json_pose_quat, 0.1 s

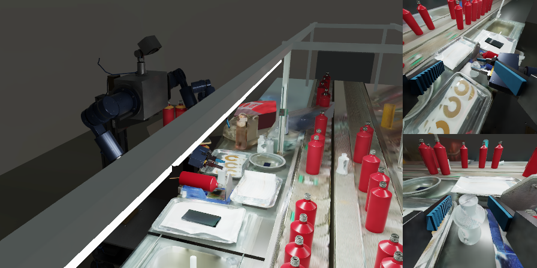R 481 -82 106, 95 13 -30, 13 -99 -2, 57. L 439 38 272, 47 -67 -57, -82 -57 0, 79. Camera 950 -1677 881, -32 88 -34, 94 34 0
{"right": {"position": [0.481, -0.082, 0.106], "rotation": [0.045, -0.804, -0.046, -0.591], "gripper": 0.057}, "left": {"position": [0.439, 0.038, 0.272], "rotation": [0.213, 0.785, -0.411, 0.411], "gripper": 0.079}}

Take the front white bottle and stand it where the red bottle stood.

{"right": {"position": [0.472, -0.083, 0.115], "rotation": [0.045, -0.805, -0.045, -0.591]}}
